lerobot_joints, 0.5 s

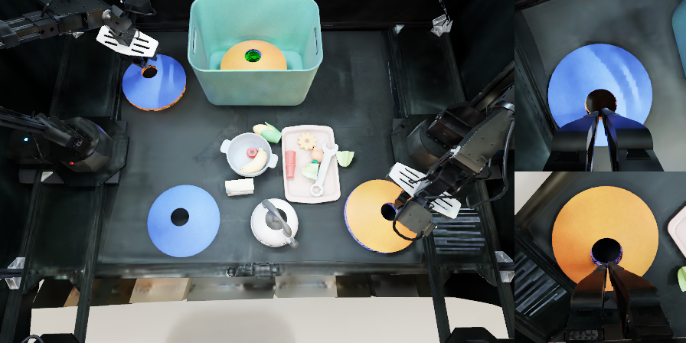R joints 49 -29 52 0 53 -1, -179 -324 100, -18 14 -97, 63 78 0, 0. L joints 54 -16 43 2 53 -19, 224 318 96, 17 -7 -98, -33 -94 1, 0. Camera -318 18 814, 31 -1 -95, -1 -100 1
{"right_j1.pos": 49.2, "right_j2.pos": -28.6, "right_j3.pos": 51.9, "right_j4.pos": -0.2, "right_j5.pos": 52.5, "right_j6.pos": -0.8, "right_grip.pos": 0, "left_j1.pos": 54.1, "left_j2.pos": -16.1, "left_j3.pos": 43.2, "left_j4.pos": 2.5, "left_j5.pos": 53.0, "left_j6.pos": -18.8, "left_grip.pos": 0}

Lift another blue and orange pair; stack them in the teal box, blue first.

{"right_j1.pos": 49.4, "right_j2.pos": -25.9, "right_j3.pos": 51.6, "right_j4.pos": -0.4, "right_j5.pos": 52.2, "right_j6.pos": -0.4, "right_grip.pos": 0, "left_j1.pos": 53.8, "left_j2.pos": -13.8, "left_j3.pos": 43.4, "left_j4.pos": 2.9, "left_j5.pos": 52.4, "left_j6.pos": -19.3, "left_grip.pos": 0}
